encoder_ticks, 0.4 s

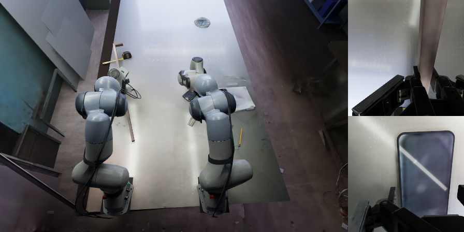R joints 15 49 -11 -82 10 130 47, 717 -205 28, 0 -1 -100, 71 70 -1, 88. L joints -7 41 11 -104 -5 175 -8, 762 355 66, 48 12 -87, -23 97 0, 20. Camera -190 -29 1216, 50 -2 -87, -1 -100 2
2223,2601,1923,1109,2158,3532,2588,88,1969,2512,2177,861,1989,4034,1952,20

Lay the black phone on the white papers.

2220,2616,1927,1113,2163,3545,2584,88,1969,2512,2177,861,1990,4034,1952,0
